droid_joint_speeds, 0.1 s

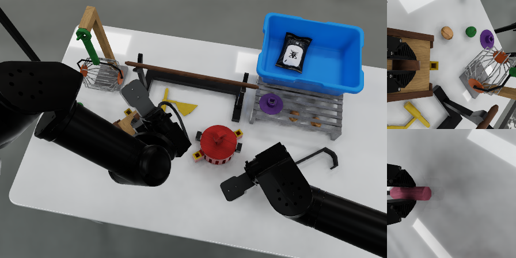R joints -49 -35 91 -100 54 39 84, 409 -162 31, 20 -27 -94, 80 60 0, 20. L joints -87 23 -138 -109 154 -68 68, 472 237 110, 41 50 -76, 78 -63 0, 14. Camera 142 22 896, 39 7 -92, 18 -98 0

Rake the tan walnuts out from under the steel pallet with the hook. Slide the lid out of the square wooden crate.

[-0.17, 0.00, 0.23, -0.03, -0.20, 0.16, -0.11, 0.94, -0.08, 0.02, 0.00, -0.07, 0.00, 0.01, 0.04, 1.00]
